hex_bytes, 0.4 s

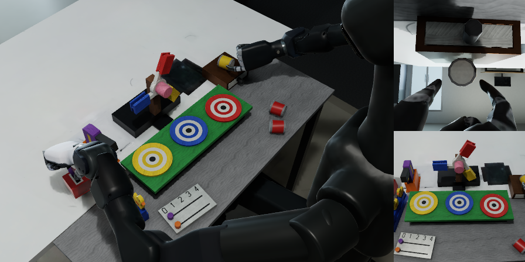R 125 960 1061, -67 44 60, -66 2 -75, 52, tips 13 89 171, 12 156 187, -2 93 119, -22 96 123, -41 100 123. L -325 946 616, 1 100 1, -64 -1 77, 29, tips 31 105 165, 32 157 173, 30 105 106, 50 108 102, 68 113 99. Camera 1036, 0 78 62, 100 0 0

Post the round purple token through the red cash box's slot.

80080080080080080061E80080080080080080080080080080080080080080080081A8178748068087F0DC7800800800800800800800800800800800800800800800
